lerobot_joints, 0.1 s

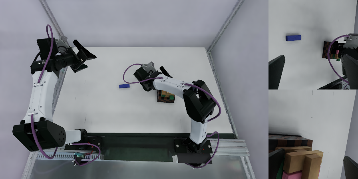R joints 43 112 80 -43 61 11, 367 -167 116, 68 -56 -48, 4 -62 78, 92. L joints 10 76 79 -39 34 -34, 366 264 299, 75 -42 -51, 11 -68 72, 92. Camera -103 13 852, 48 2 -88, 2 -100 -1
{"right_j1.pos": 42.7, "right_j2.pos": 112.0, "right_j3.pos": 79.5, "right_j4.pos": -42.7, "right_j5.pos": 61.1, "right_j6.pos": 10.7, "right_grip.pos": 100, "left_j1.pos": 10.2, "left_j2.pos": 76.4, "left_j3.pos": 79.1, "left_j4.pos": -39.1, "left_j5.pos": 33.7, "left_j6.pos": -34.1, "left_grip.pos": 100}

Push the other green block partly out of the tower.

{"right_j1.pos": 44.3, "right_j2.pos": 111.6, "right_j3.pos": 79.1, "right_j4.pos": -46.6, "right_j5.pos": 61.7, "right_j6.pos": 9.9, "right_grip.pos": 100, "left_j1.pos": 10.2, "left_j2.pos": 76.4, "left_j3.pos": 79.1, "left_j4.pos": -39.1, "left_j5.pos": 33.7, "left_j6.pos": -34.1, "left_grip.pos": 100}
